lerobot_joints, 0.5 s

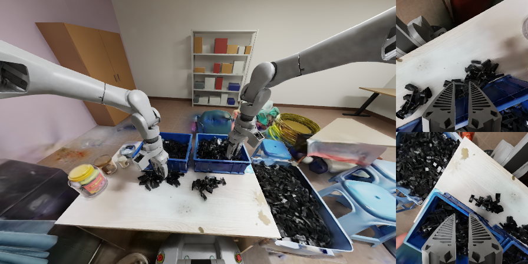R joints 80 -34 -141 -100 -38 56 18, 474 -172 184, 6 5 -100, -53 85 1, 37. L joints -70 46 140 -110 40 -53 -32, 406 214 104, -1 0 -100, 50 87 0, 40. Base. Camera 51 24 643, 81 -1 -59, 0 -100 1
{"right_j1.pos": 79.7, "right_j2.pos": -33.6, "right_j3.pos": -141.5, "right_j4.pos": -99.7, "right_j5.pos": -38.2, "right_j6.pos": 56.1, "right_j7.pos": 17.6, "right_grip.pos": 31, "left_j1.pos": -69.9, "left_j2.pos": 46.2, "left_j3.pos": 139.6, "left_j4.pos": -110.4, "left_j5.pos": 39.9, "left_j6.pos": -52.7, "left_j7.pos": -31.7, "left_grip.pos": 33, "forward.pos": 0.0, "left.pos": 0.0, "turn_left.pos": 0.0}

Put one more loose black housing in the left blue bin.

{"right_j1.pos": 79.7, "right_j2.pos": -33.6, "right_j3.pos": -141.5, "right_j4.pos": -99.7, "right_j5.pos": -38.2, "right_j6.pos": 56.1, "right_j7.pos": 17.6, "right_grip.pos": 32, "left_j1.pos": -72.0, "left_j2.pos": 48.5, "left_j3.pos": 137.0, "left_j4.pos": -106.3, "left_j5.pos": 41.5, "left_j6.pos": -60.3, "left_j7.pos": -29.3, "left_grip.pos": 0, "forward.pos": 0.0, "left.pos": 0.0, "turn_left.pos": 0.0}
